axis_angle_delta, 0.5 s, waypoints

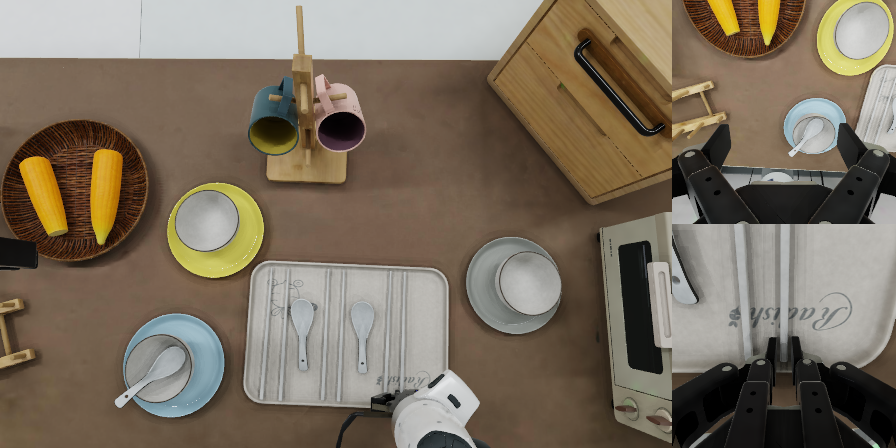R 286 -129 23, 0 -1 -100, -5 -100 1, 15. L 512 389 367, 0 0 -100, 5 -100 0, 88. Camera 473 10 904, 15 -2 -99, -1 -100 2

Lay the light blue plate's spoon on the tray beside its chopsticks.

right position: -0.1 1.5 2.7; rotation: -0.30 0.27 -0.91 0.3; gripper: 1.4
